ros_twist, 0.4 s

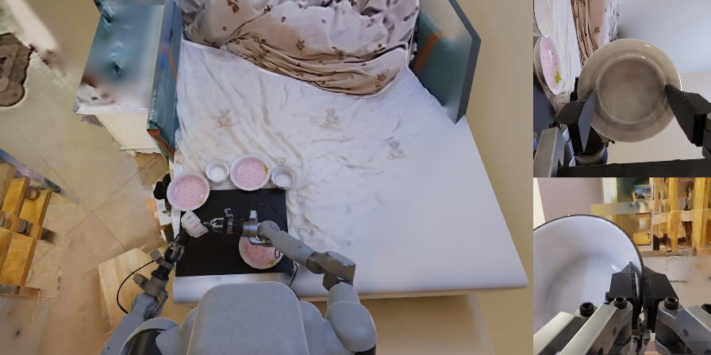R 420 236 175, 9 99 8, -6 8 -99, 8. L 373 266 222, 87 -48 9, -6 7 100, 58. Camera 60 -20 1367, 43 -3 -90, -4 -100 1

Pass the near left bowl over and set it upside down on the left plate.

right_twist: {linear: {x: 0.002, y: -0.019, z: 0.000}, angular: {x: 0.00, y: 0.01, z: 0.00}}
right_gripper: {position: 0.052}
left_twist: {linear: {x: -0.001, y: 0.000, z: -0.002}, angular: {x: 0.01, y: 0.01, z: -0.01}}
left_gripper: {position: 0.017}
